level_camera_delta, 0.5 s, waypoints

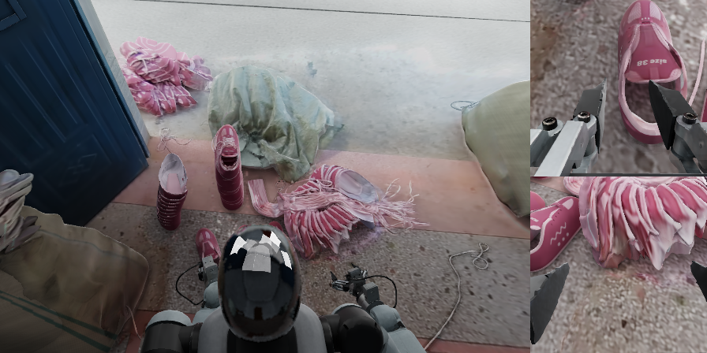R 320 1305 427, -25 57 78, 95 -2 33, 92. L -253 1415 480, -33 71 63, 93 13 35, 33. Camera 1588, 1 83 56, 100 -1 0

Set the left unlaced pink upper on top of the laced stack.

L493519494497491503499
